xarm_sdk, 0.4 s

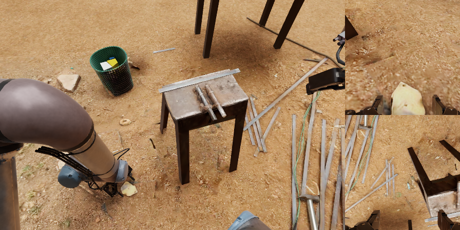R 376 -327 623, 48 0 -88, 2 100 1, 88. L 359 224 24, -34 -48 -81, -84 54 3, 77. Camera 78 34 961, 58 -3 -81, -5 -100 0
right.set_servo_cartesian([376.3, -327.2, 622.5, 179.0, 28.9, 178.2])
right.set_gripper_position(850)
left.set_servo_cartesian([358.6, 223.8, 24.4, 177.8, -36.1, -121.2])
left.set_gripper_position(751)

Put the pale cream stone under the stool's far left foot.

left.set_servo_cartesian([354.8, 220.8, 9.1, 176.7, -38.5, -119.8])
left.set_gripper_position(714)
